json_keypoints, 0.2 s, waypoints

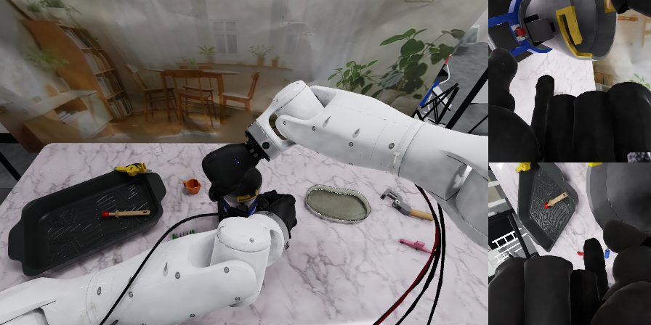R 464 39 228, 21 10 -97, 40 -92 -1, 13, tips -12 -137 183, 2 -159 189, -24 -135 99, -2 -129 88, 10 -129 84. L 412 -43 180, 37 44 -82, 69 -72 -7, 30, tips -17 136 199, -3 170 190, -23 135 90, -9 132 79, 7 126 76. Camera 96 -11 705, 68 0 -73, 0 -100 1
{"right": {"points": [438.3, 26.4, 344.7, 457.4, 53.8, 228.3, 470.5, 23.7, 227.9], "thumb": [-11.9, -136.7, 182.9], "index": [1.9, -159.0, 189.0], "middle": [-23.8, -134.8, 98.7], "ring": [-2.4, -129.1, 88.3], "little": [10.4, -128.7, 84.2]}, "left": {"points": [367.9, -96.1, 278.4, 429.8, -61.5, 178.3, 395.0, -25.2, 182.1], "thumb": [-16.7, 135.6, 198.5], "index": [-3.3, 170.0, 190.0], "middle": [-22.6, 134.6, 89.7], "ring": [-9.5, 132.1, 79.2], "little": [6.8, 125.9, 75.8]}}

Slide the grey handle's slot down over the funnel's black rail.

{"right": {"points": [428.2, 23.3, 363.8, 447.2, 53.2, 247.7, 461.9, 20.0, 247.2], "thumb": [-11.8, -136.8, 182.8], "index": [2.0, -158.8, 188.9], "ring": [-2.5, -129.2, 88.2]}, "left": {"points": [367.8, -96.3, 278.5, 431.2, -63.3, 178.4, 393.5, -23.9, 182.4], "thumb": [-16.5, 135.7, 198.5], "index": [-3.2, 169.7, 189.8]}}
